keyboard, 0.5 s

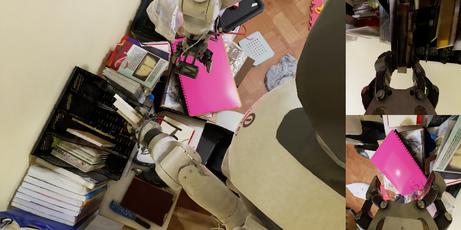R 67 755 296, -2 93 -36, -91 13 38, 120. L -123 723 109, -56 60 57, -68 6 -73, 46. Camera 987, 0 99 16, 100 0 0

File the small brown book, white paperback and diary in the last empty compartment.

R> x1 L> a3 r3 w9 k4 e1 j1 x26
